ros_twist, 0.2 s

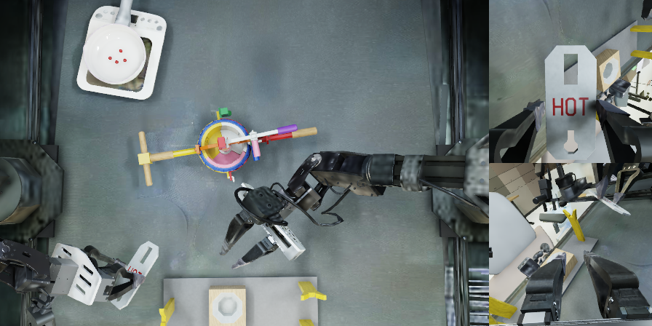R -117 26 118, -68 71 -17, 72 61 -34, 23. L -144 204 116, -25 -60 -76, -25 -72 65, 51. Camera 0 7 849, 7 0 -100, 0 -100 0

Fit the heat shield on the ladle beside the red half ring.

right_twist: {linear: {x: 0.072, y: -0.200, z: 0.102}, angular: {x: 0.80, y: -0.19, z: -0.15}}
right_gripper: {position: 0.023}
left_twist: {linear: {x: -0.010, y: -0.143, z: 0.129}, angular: {x: -0.77, y: 1.08, z: 0.13}}
left_gripper: {position: 0.040}
